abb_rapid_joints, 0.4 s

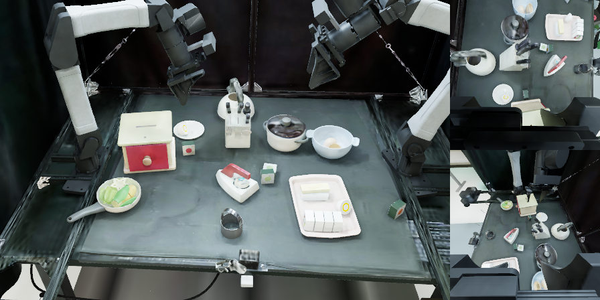R joints -16 71 87 -57 0 0, 22 -153 303, 5 75 -66, 100 -7 -1, 74. L joints 36 87 85 -69 15 22, 109 184 193, -8 -39 -92, -100 -2 10, 74. Camera -941 51 846, 78 1 -63, 1 -100 0
T_ROB_R: MoveAbsJ [-15.6,70.6,86.7,-57.2,-0.1,0.3], vmax, fine, tool0;
T_ROB_R: g_MoveTo 73.9;
T_ROB_L: MoveAbsJ [36.2,86.9,85.0,-69.0,14.5,22.2], vmax, fine, tool0;
T_ROB_L: g_MoveTo 73.9;

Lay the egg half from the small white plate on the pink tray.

T_ROB_R: MoveAbsJ [-20.4,70.5,89.4,-60.3,0.1,0.4], vmax, fine, tool0;
T_ROB_L: MoveAbsJ [46.7,104.6,90.5,-73.9,10.9,34.1], vmax, fine, tool0;
